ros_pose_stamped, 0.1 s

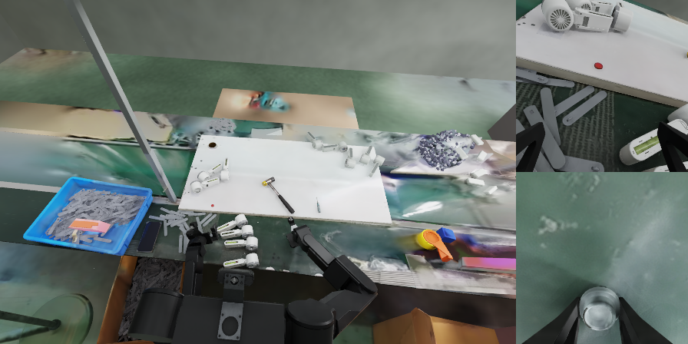R 427 -232 -12, 13 3 -99, 42 -91 3, 32. L 438 227 56, 92 -2 -38, 10 -96 28, 99. Camera -66 -61 1167, 62 4 -78, 8 -100 2
right_pose: {position: {x: 0.4274, y: -0.2317, z: -0.0121}, orientation: {x: -0.974, y: -0.215, z: -0.069, w: 0.000}}
right_gripper: {position: 0.0325}
left_pose: {position: {x: 0.4377, y: 0.2265, z: 0.0559}, orientation: {x: 0.824, y: 0.119, z: 0.547, w: 0.090}}
left_gripper: {position: 0.0992}

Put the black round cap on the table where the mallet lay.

right_pose: {position: {x: 0.4280, y: -0.2159, z: -0.0143}, orientation: {x: -0.972, y: -0.223, z: -0.069, w: 0.011}}
right_gripper: {position: 0.0120}
left_pose: {position: {x: 0.4379, y: 0.2275, z: 0.0540}, orientation: {x: 0.824, y: 0.119, z: 0.547, w: 0.090}}
left_gripper: {position: 0.0985}
